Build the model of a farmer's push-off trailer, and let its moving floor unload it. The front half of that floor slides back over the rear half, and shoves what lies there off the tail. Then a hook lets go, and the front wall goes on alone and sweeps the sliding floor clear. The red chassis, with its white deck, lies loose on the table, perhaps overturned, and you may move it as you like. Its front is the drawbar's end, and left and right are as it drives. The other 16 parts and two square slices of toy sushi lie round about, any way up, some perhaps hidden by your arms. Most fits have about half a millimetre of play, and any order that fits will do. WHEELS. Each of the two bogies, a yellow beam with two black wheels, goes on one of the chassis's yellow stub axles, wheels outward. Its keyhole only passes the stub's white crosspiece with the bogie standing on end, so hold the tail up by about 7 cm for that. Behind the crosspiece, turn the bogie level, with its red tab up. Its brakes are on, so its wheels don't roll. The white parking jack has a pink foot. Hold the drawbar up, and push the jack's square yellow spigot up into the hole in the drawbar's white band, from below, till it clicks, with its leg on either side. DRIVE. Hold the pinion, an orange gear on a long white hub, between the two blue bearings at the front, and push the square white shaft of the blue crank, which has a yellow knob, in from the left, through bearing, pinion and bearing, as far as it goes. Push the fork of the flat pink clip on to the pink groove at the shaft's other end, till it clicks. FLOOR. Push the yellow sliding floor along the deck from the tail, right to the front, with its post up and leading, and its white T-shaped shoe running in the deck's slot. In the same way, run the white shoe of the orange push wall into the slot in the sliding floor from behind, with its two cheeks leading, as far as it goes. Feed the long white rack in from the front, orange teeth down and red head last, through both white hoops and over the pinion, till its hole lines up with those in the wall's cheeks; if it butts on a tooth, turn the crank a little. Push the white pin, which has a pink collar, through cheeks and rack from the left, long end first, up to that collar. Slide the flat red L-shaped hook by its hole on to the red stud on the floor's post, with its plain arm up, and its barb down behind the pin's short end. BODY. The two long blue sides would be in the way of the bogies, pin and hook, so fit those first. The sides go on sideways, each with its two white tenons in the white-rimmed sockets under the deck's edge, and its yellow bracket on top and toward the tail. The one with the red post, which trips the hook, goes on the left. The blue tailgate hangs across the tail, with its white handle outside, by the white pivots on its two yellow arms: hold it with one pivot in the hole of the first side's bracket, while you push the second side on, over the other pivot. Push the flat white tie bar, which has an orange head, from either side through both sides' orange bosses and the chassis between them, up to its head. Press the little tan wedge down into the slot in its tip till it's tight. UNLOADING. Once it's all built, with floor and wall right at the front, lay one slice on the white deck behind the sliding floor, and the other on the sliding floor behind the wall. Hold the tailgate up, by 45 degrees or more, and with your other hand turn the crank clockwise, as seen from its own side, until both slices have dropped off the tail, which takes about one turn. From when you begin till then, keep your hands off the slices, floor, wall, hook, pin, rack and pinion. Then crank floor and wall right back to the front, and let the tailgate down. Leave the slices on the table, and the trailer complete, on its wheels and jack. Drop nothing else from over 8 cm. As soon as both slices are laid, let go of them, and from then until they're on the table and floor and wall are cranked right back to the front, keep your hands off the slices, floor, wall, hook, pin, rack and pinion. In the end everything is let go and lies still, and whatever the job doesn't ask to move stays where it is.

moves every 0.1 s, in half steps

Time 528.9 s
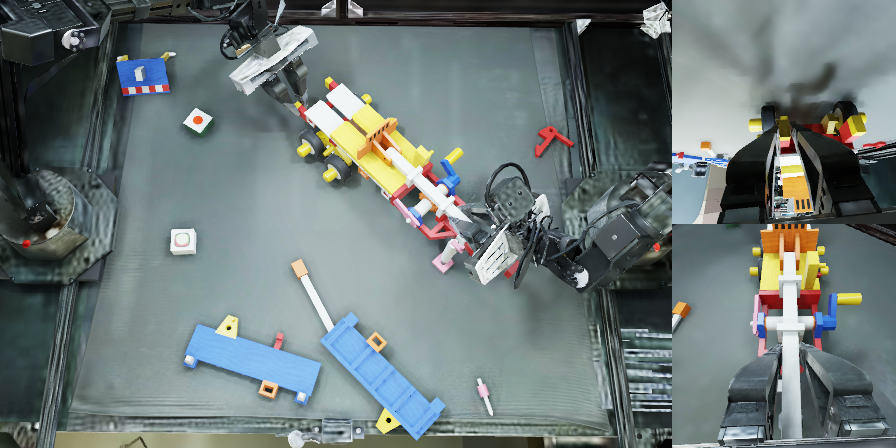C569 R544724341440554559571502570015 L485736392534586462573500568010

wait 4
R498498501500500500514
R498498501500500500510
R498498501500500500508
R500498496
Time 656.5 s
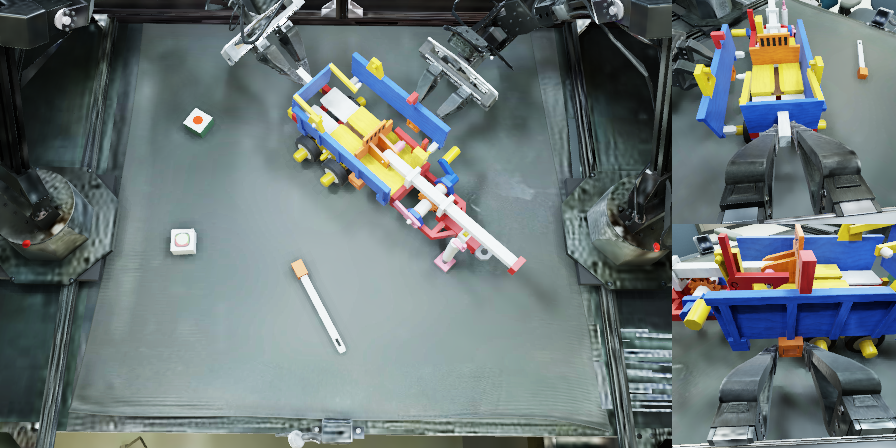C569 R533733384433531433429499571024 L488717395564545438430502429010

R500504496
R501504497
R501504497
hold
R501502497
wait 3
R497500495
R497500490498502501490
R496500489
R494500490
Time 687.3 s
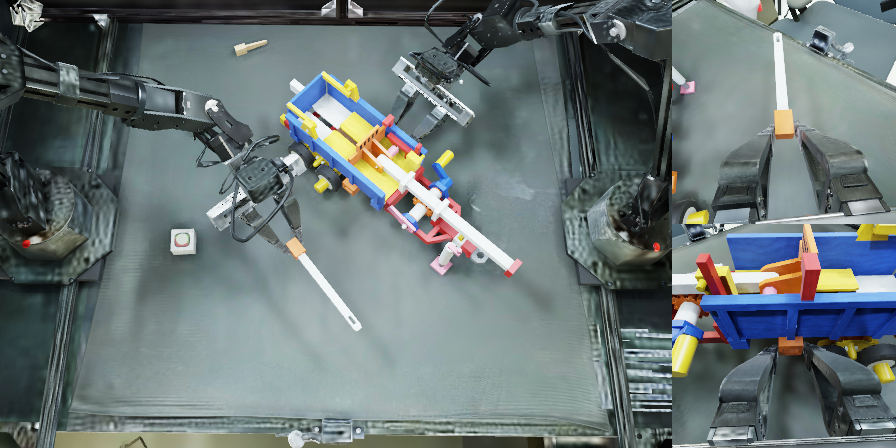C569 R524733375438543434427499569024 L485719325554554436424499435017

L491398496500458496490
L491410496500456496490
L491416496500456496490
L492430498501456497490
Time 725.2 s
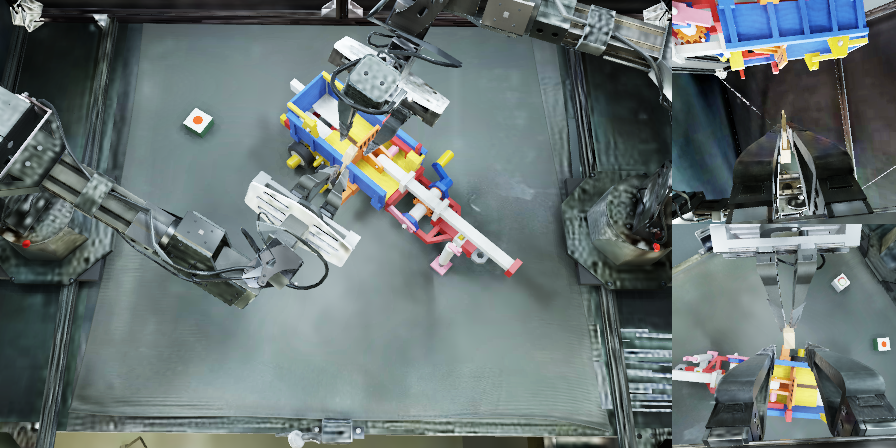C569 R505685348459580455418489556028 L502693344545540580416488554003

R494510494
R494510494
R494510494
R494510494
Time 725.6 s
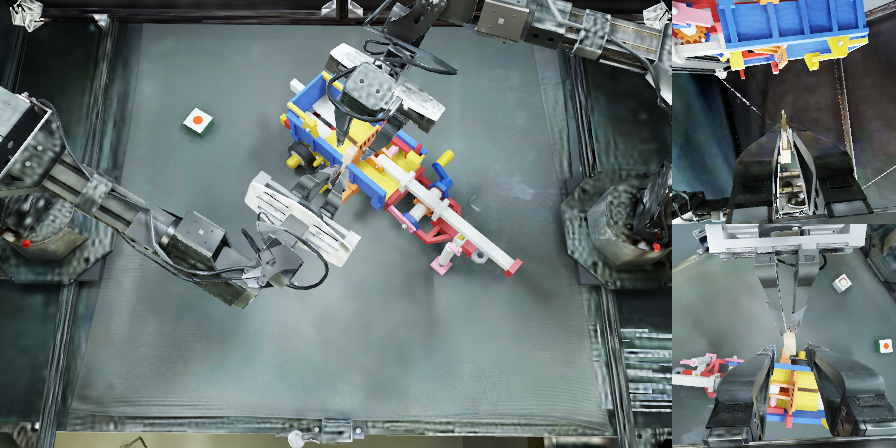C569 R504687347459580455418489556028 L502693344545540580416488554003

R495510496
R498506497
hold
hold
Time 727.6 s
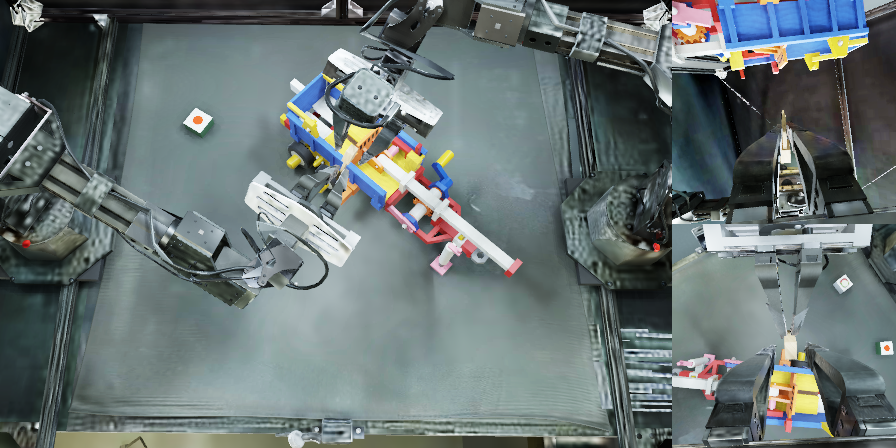C569 R504688346459580456417489555028 L502693344545540580416488554003

R500498500501500502472
R500496500501500502472
R500498500500500500486
R500498500500500500490
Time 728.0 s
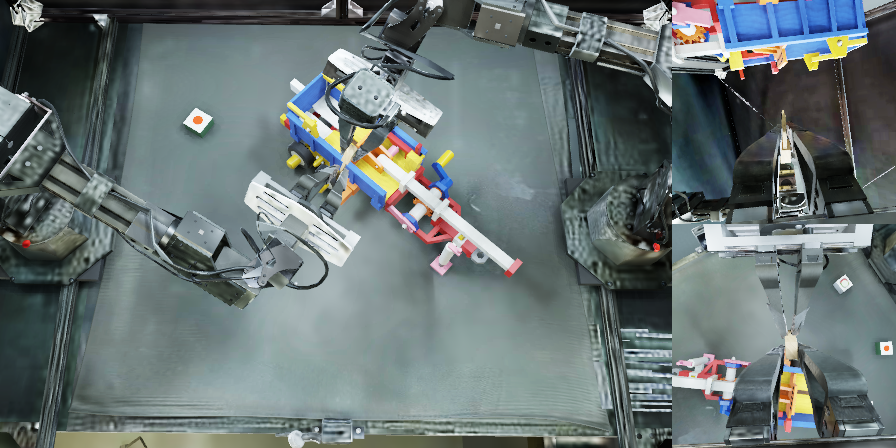C569 R504688346459580456417489555010 L502693344545540580416488553003

R500498500500500500490
R500500500500500500490
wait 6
L500500500500500500514
L500500500500500500512
L500500500500500500508
hold
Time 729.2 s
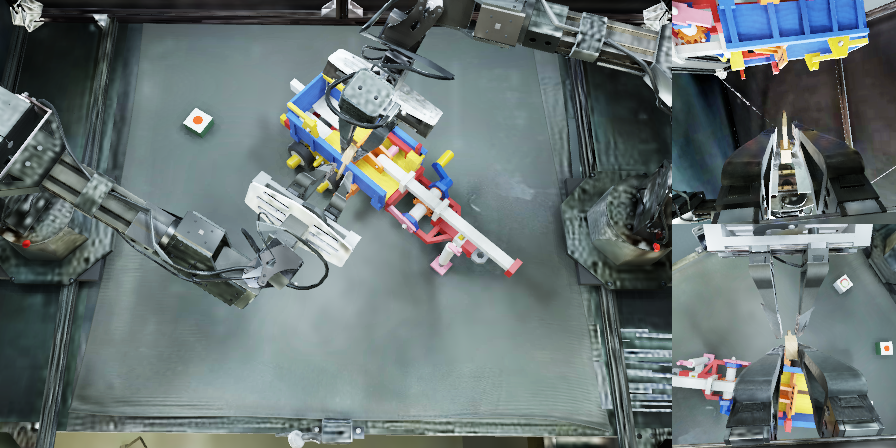C569 R504688346459580456417489555010 L502693344545540580417488554014

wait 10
L493496488
L486488476
L481484467
L481480465
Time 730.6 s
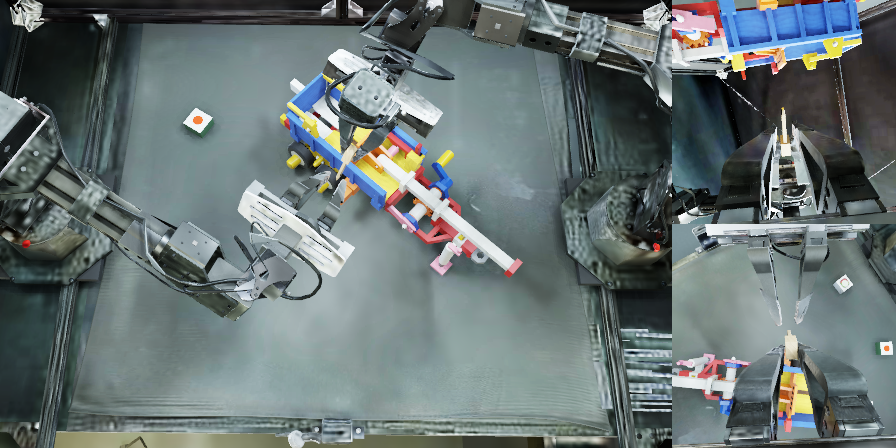C569 R504688346459580456417489555010 L500693341545540580417486554014

L481476467
L481468467497500495500
L483468471497500495500
L485472471495500496500
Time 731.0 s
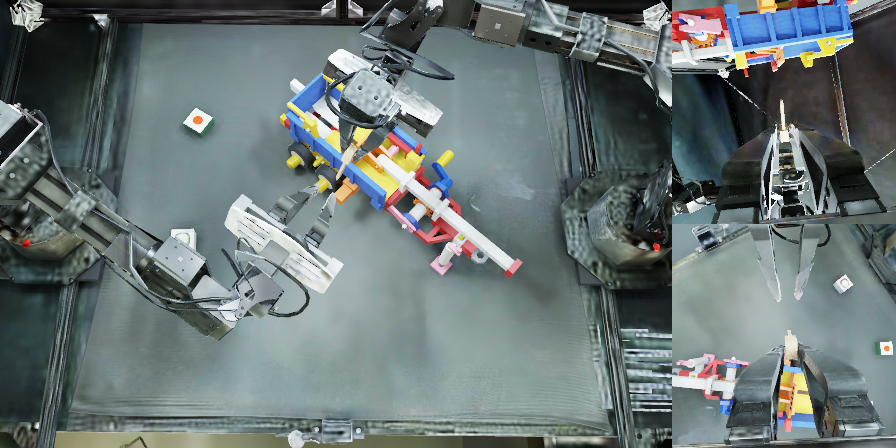C569 R504688346459580456417489555010 L496690335545539580417485554014

R508502509502500499490 L478484478491500501519
R513504518502502496490 L469498483485500506519
R524506528506504494490 L460522487477502516511
R532510542507506491490 L451540492473504525500
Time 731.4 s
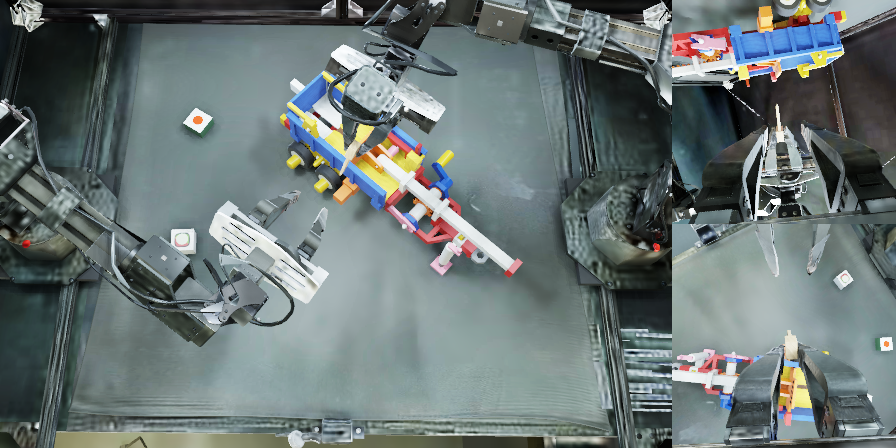C569 R506688349460581457417489555010 L491692331542549576419483556032

R542516552507508489490 L451558496470506527500
R552524555508508486490 L458566500466506529500
R558526558510508485490 L472572507464504526500
R563528563509508483490 L487572517462502523500
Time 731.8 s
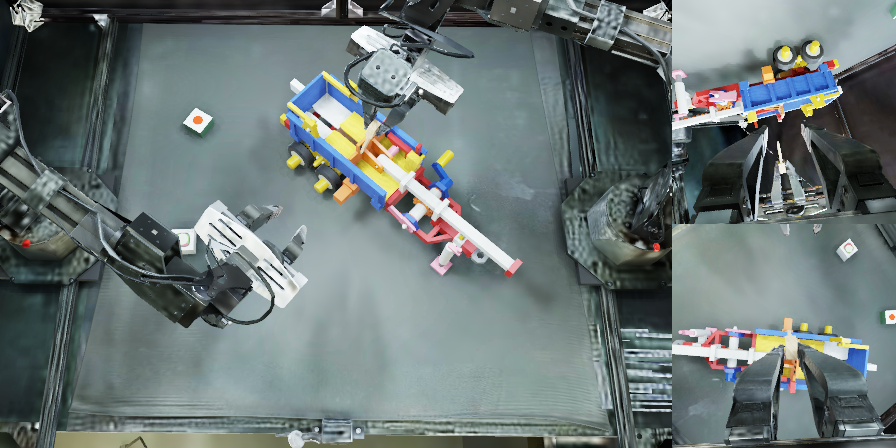C569 R513690358464586463419491558010 L485704330535569563425481563032

R549524547506508487490 L495554519473500516500
R551528546507508484490 L509550527473500509500
R556532548507508484490 L523554531472500507500
R561534552508510481490 L527556537471500506500
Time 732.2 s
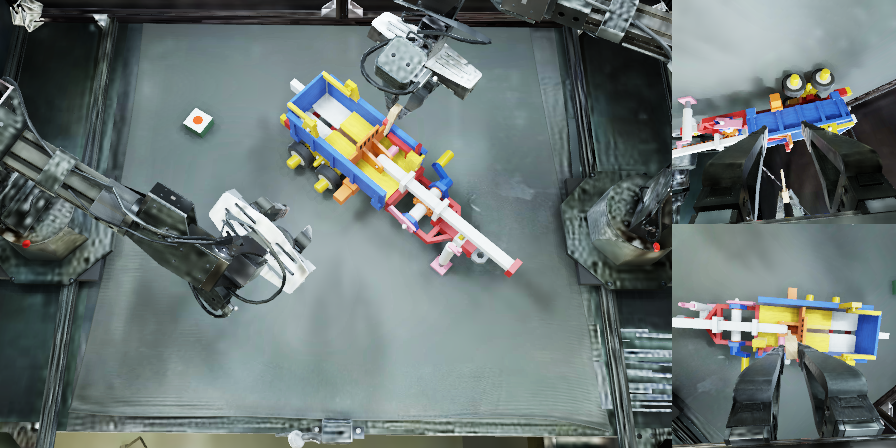C569 R521694366469590469422495562010 L487713334531581550427486567032

R561540555507510480490 L531550544476498503500
R561548555507510480491 L534548545479496501500
R561550555508510479490 L538546547480496498500
R545536536505506485490 L523534531487496498500
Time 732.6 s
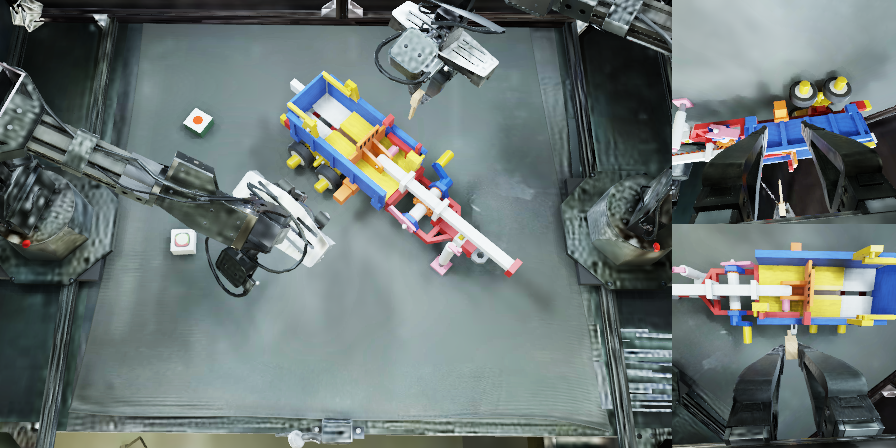C569 R530699375476593474425499566010 L492719341531585541427494568032

R526550529505504485490 L523532531489496497500
R514564527505504485490 L523532531490498499500
R509570527504504484490 L522532533490496499500
R500566516502502487490 L518528531495496499500
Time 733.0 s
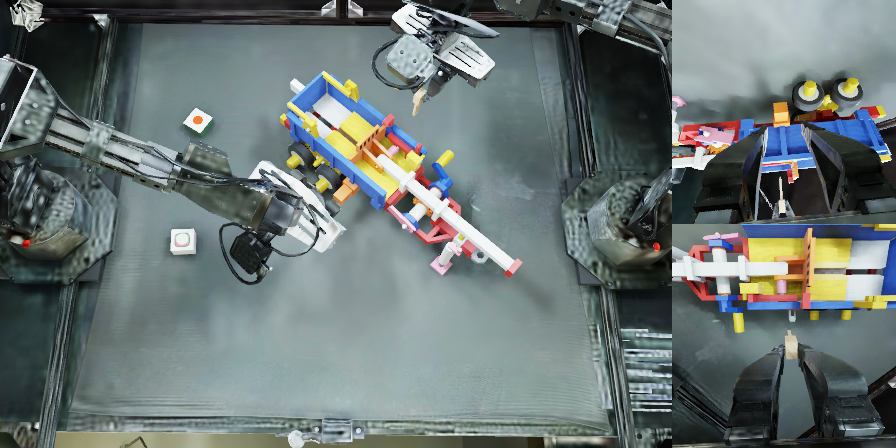C569 R532707380481596479426500567010 L497724346532587537427498568032

R493556504499502491490 L514528520
R490552499500502493490 L510528513
R492546495500500493490 L506524510
R497536490499498494491 L503516510
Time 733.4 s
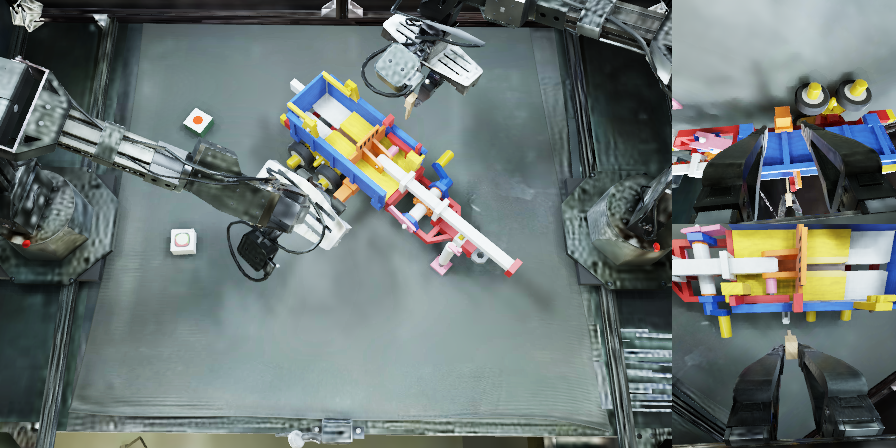C569 R529712381482596480427500568010 L498727348533587537427499569032

R500532488498498492491 L501512509
R503532489496500493490 L500508507
R502532487497500495490 L500508507
R502532487 L500506507
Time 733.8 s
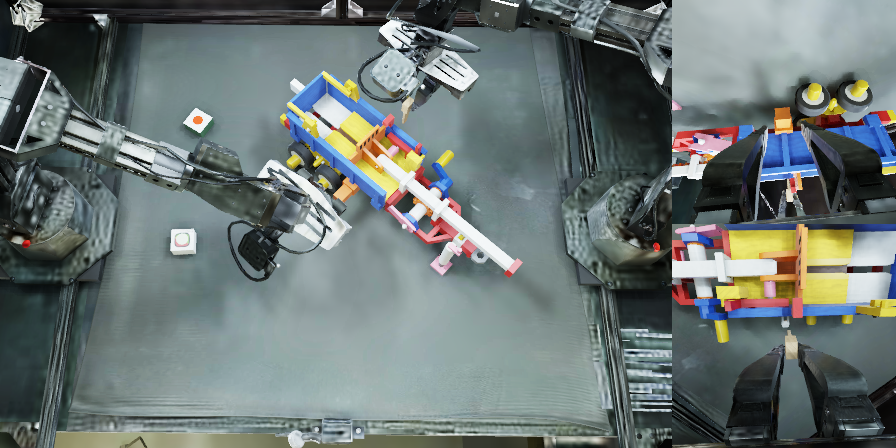C569 R528714381482596480427500568010 L499728348533587537427499568033

R503532486497500495490 L500506507
R503532486499500494490 L499506505
R504528488498500492490 L498506501
R506522490497498495490
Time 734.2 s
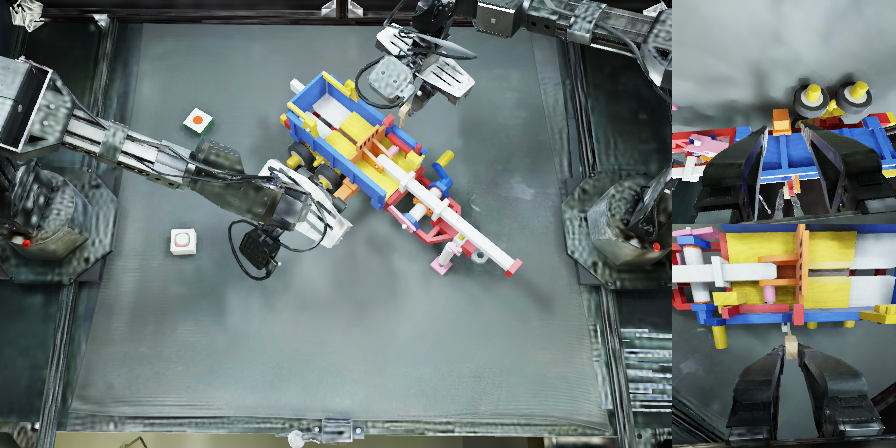C569 R527716380482596480427500569010 L499728349532587537426499568033

R508520493497498495490
R509520495497498495490
R510520494499500494490
R509518495499500494490
R507514496
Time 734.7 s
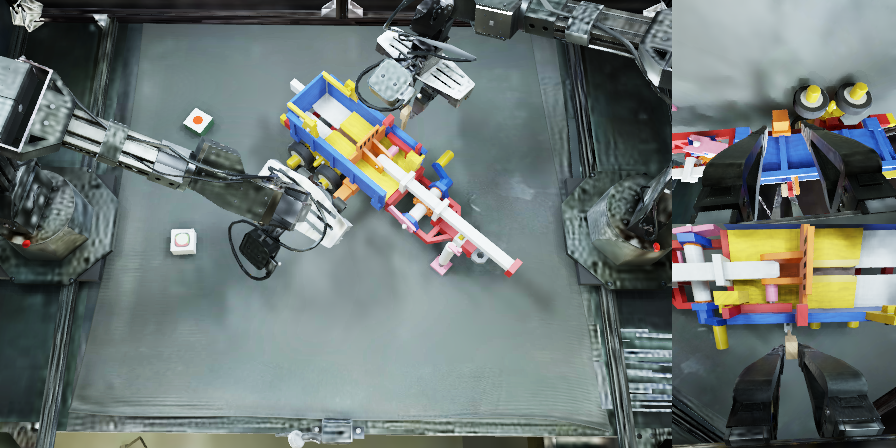C569 R528718379484597480427502568010 L498728349532587537426499567033

R504510495
R502504496
R501502497
hold
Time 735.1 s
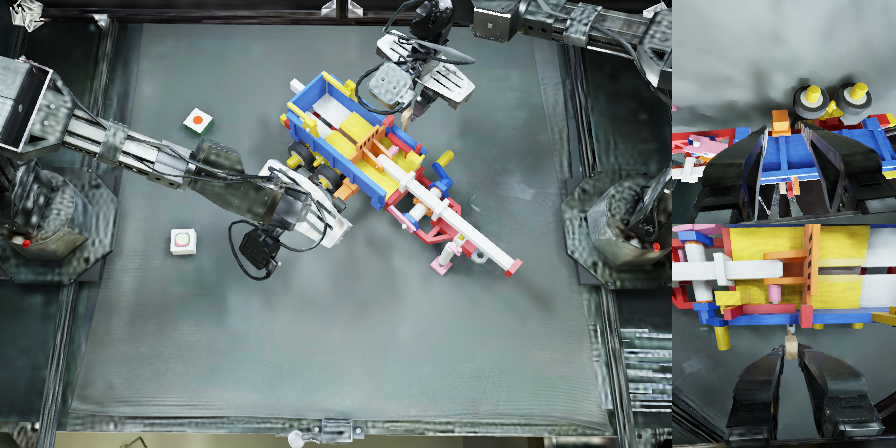C569 R529719379485597480427503568010 L498728349532587537426499567033

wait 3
L504504502498498501500
L507508503
L510508506
L515506505
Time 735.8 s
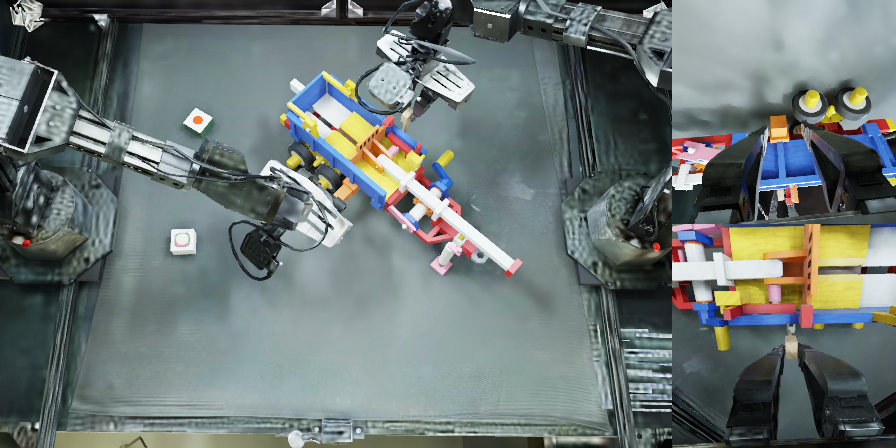C569 R529719379485597480427503568010 L498731349531588536425498566033

L519504505500500496500
L520502502
L518502503
L516504504
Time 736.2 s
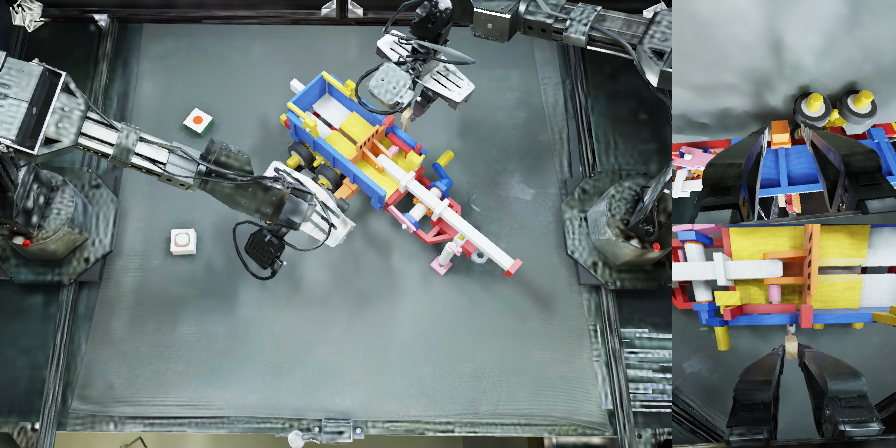C569 R529719379485597480427503568010 L499733350531588536425499566033

L517502506
L517502506
L517504506
L516504507
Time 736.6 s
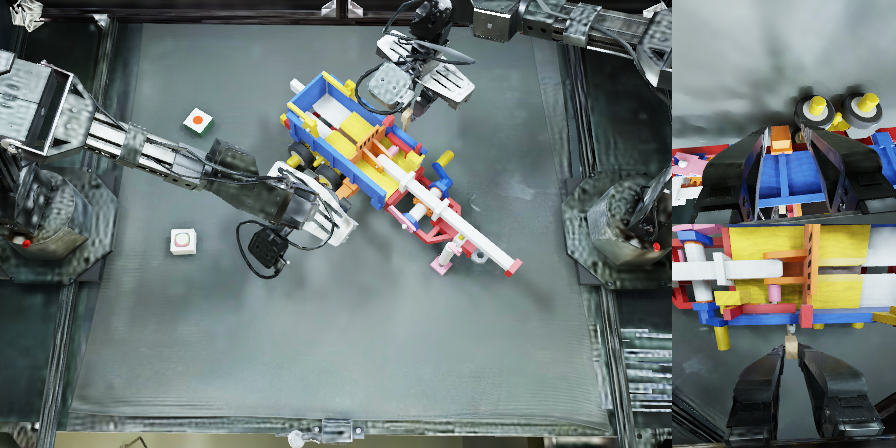C569 R529719379485597480427503568010 L500735351531588536425499566033

L514498503
L513492502
L512492500
L512492500
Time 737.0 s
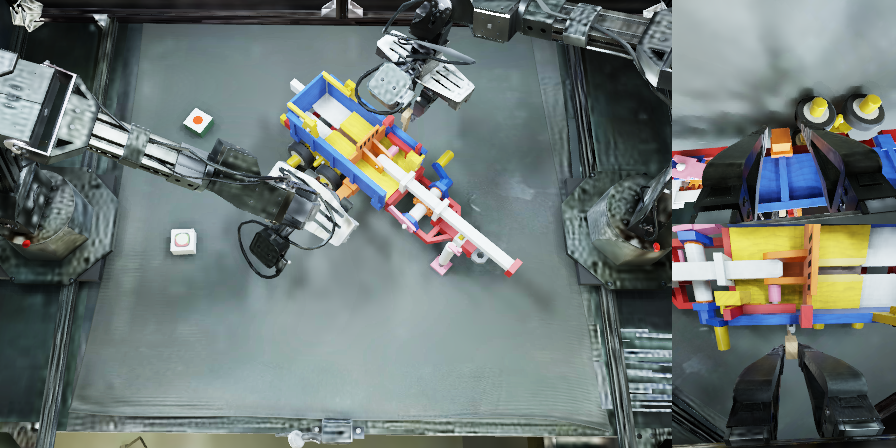C569 R529719379485597480427503568010 L501736352531588536425499566033

L512490500
L508494498
L506496499
hold
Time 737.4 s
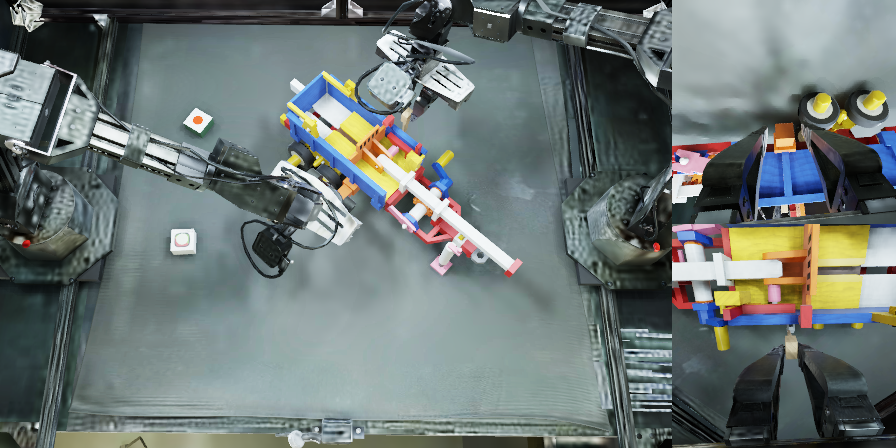C569 R529719379485597480427503568010 L502735352532587536425500566033

hold
hold
L500500500500500500467
L499498498500500500467
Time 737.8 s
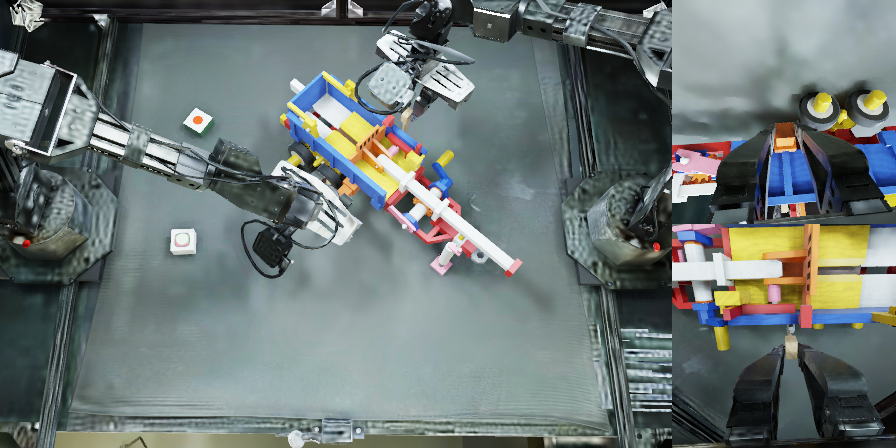C569 R529719379485597480427503568010 L502735352532587536425500567018

L500500500500500500481
L498500501500498500483
L500498500500500500483
L500500500500500500483
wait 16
R498498497
R491496493501498502491
R489494493504498502491
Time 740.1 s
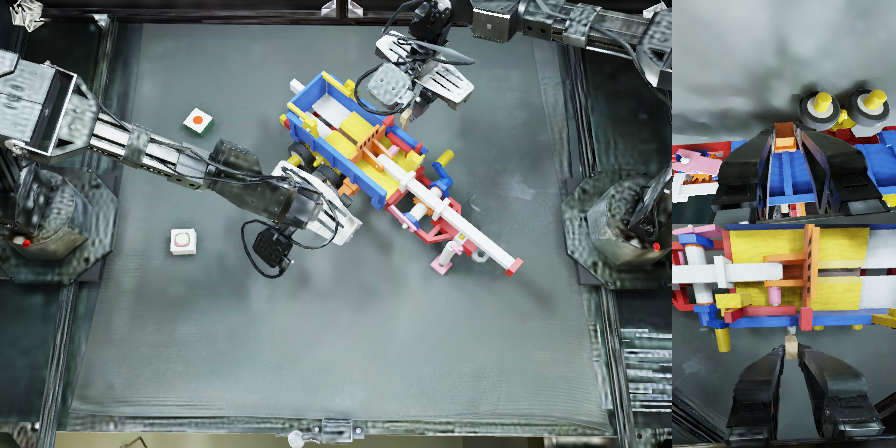C569 R528718378485597480427503568010 L502735352532587536425500567017

R489496493
R490500494504500502491
R493504500
R498512501
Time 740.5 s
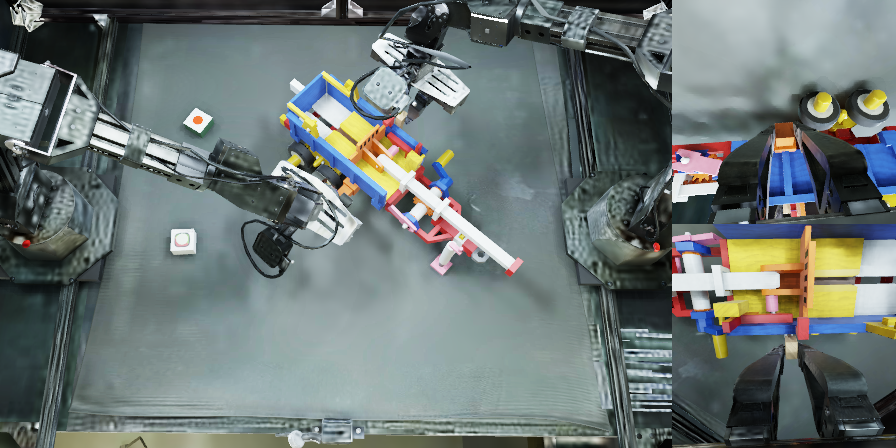C569 R526718378483597481426500568010 L502735352532587536425500567017

R501514502
R503514498
R505512497
R507510496
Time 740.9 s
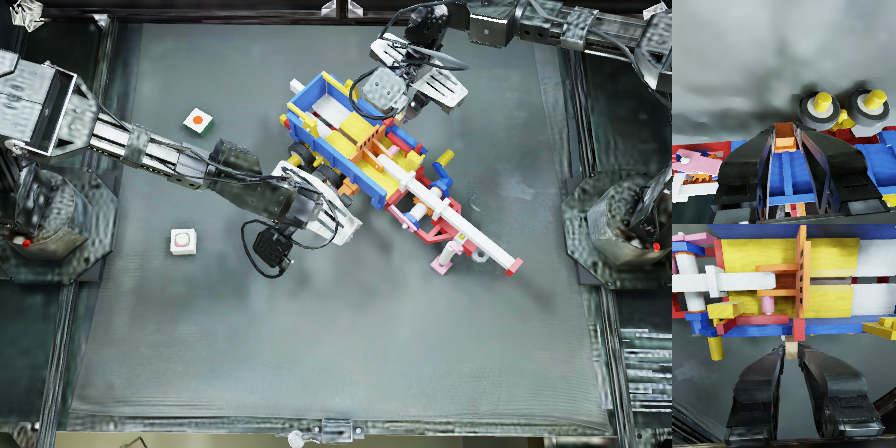C569 R526719378482597482427499568010 L502735352532587536425500567017

R507510496
R509510495
R507508496
R503506498
R504504500
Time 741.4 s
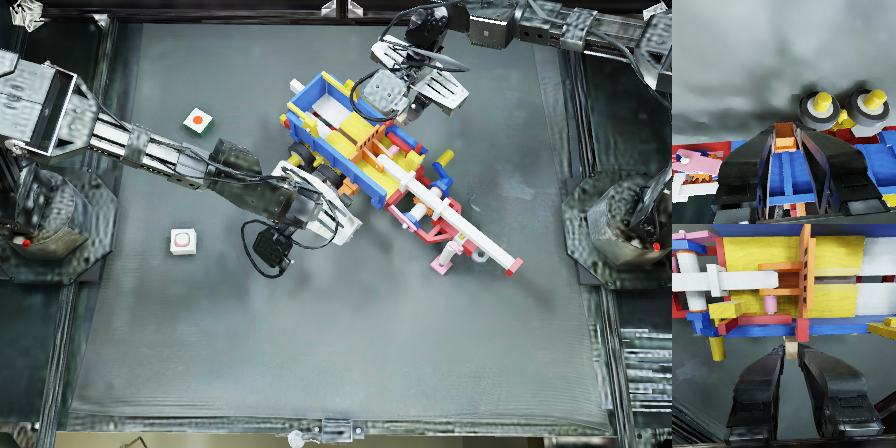C569 R526720378483597482427500568010 L502735352532587536425500567017

hold
hold
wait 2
R498502501502500499491
R498504501
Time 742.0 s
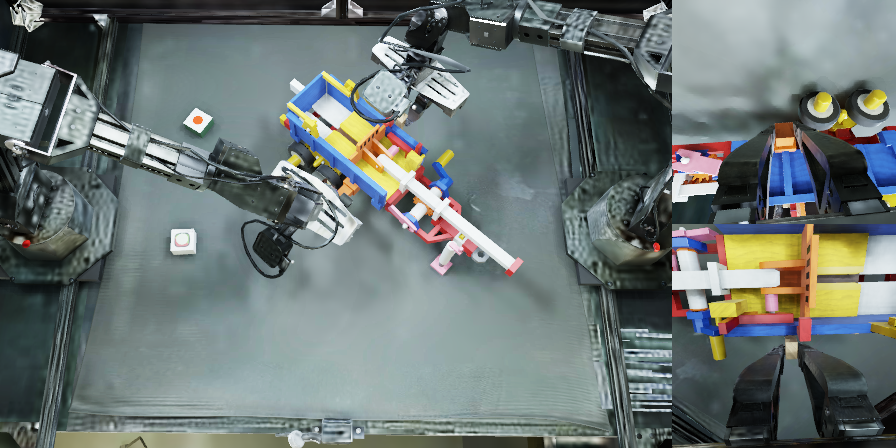C569 R527720378484597482426500568010 L502735352532587536425500567017

R499506498
R498508501
R500510500
R500510500
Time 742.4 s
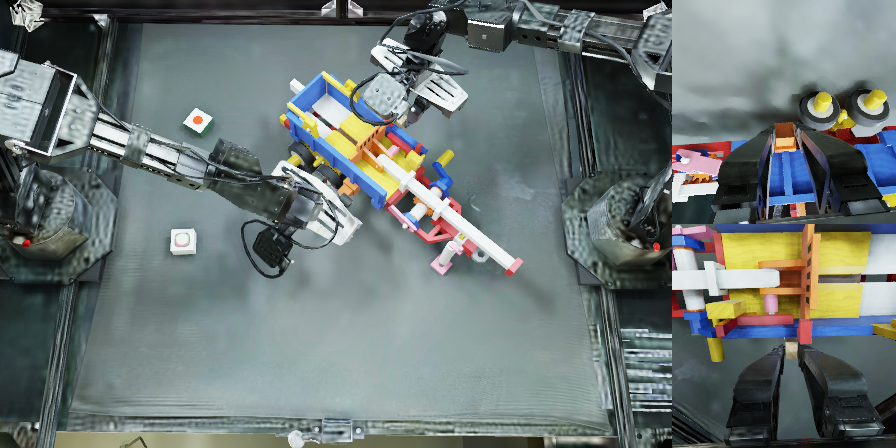C569 R526722378484597482426500568010 L502735352532587536425500567017

R500510500
R500510500
R500510500
R499510498
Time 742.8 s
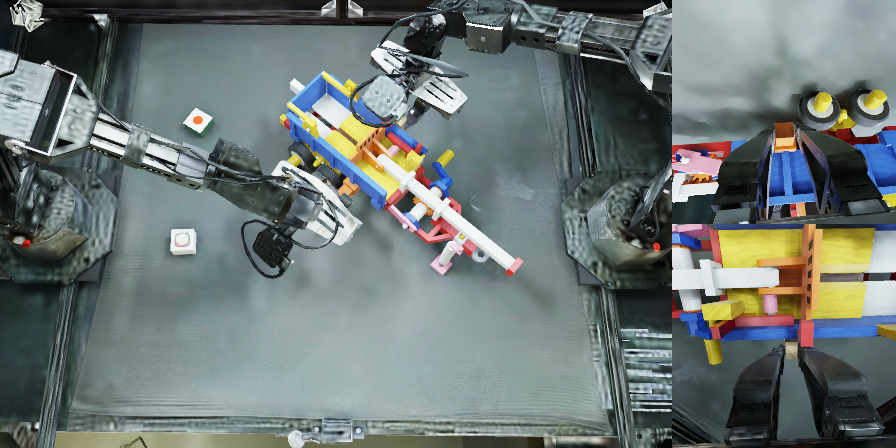C569 R527723378484597482427500568010 L502735352532587536425500567017

R500512500
R499514498
R500514500
R500514500
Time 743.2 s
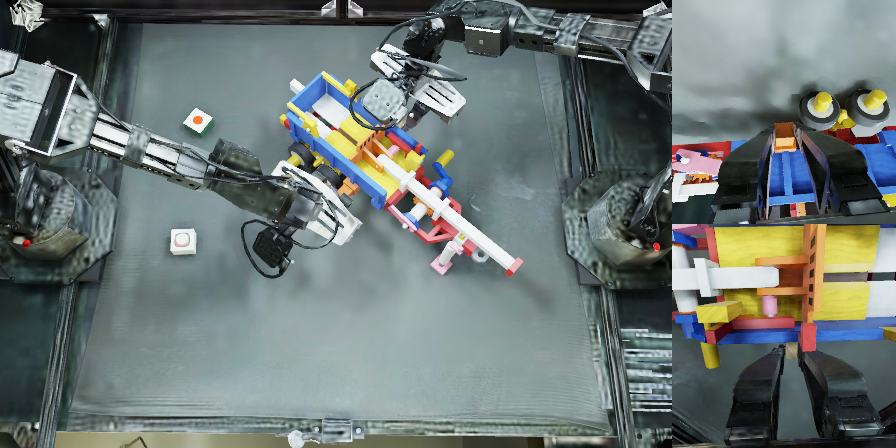C569 R526725378484597482427500568010 L502735352532587536425500567017

R500514500
R500514500
R501516502
R501518502
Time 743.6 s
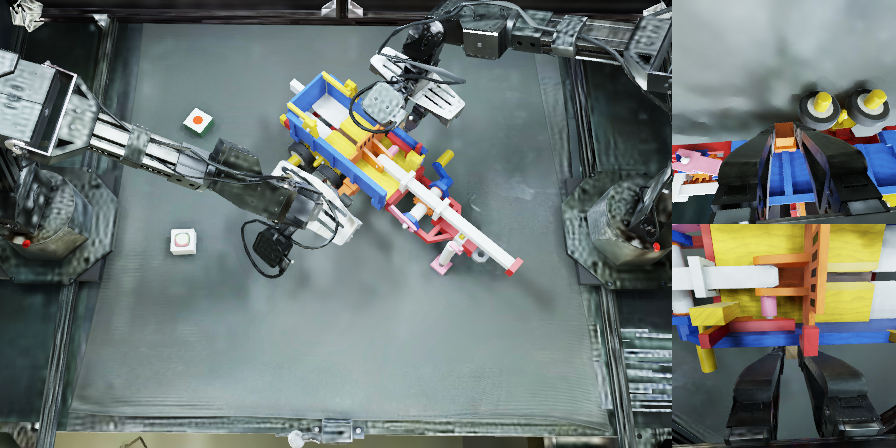C569 R526727378484597482427500568010 L502735352532587536425500567017

R502518499
R500500500
R500500500
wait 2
R499504498
R502508499
R499510498
R499512498
R500514500
R502514499
R501516497
R499518498
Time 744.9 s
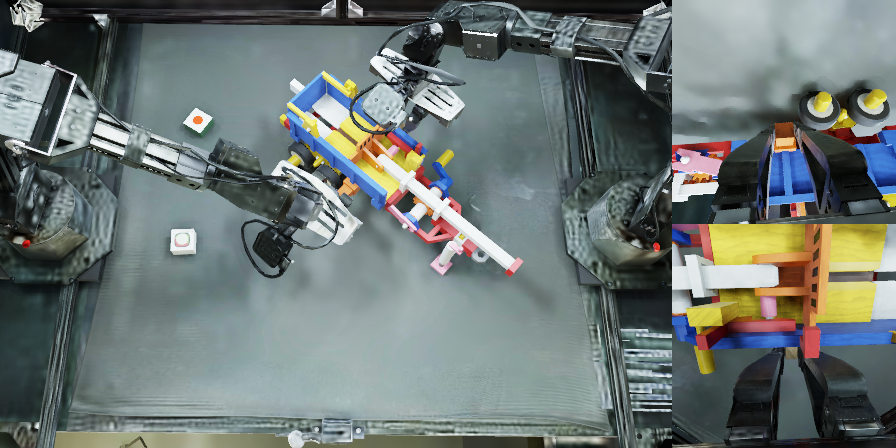C569 R526727378483597483426500568010 L502735352532587536425500567017

R500500500
R500500500
R502504499
R502504499
R503504501497500502491
R503504501492500507491
R504504502491502508491
